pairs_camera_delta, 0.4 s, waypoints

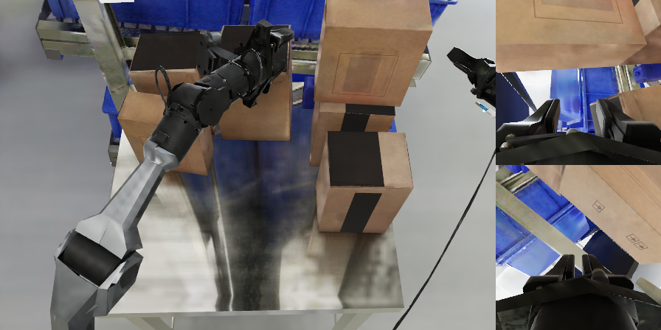R 362 -183 766, -53 -67 52, -61 -12 -78, 9. L 60 -200 783, 62 -50 60, -15 68 72, 46. Camera 881, -3 -50 -87

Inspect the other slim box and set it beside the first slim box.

R: position x=-10 y=+1 z=-7 rotation rx=+0.7 ry=-2.9 rz=-1.3 grip=+1 | L: position x=-2 y=-10 z=-8 rotation rx=+2.9 ry=+0.5 rz=-1.5 grip=-1
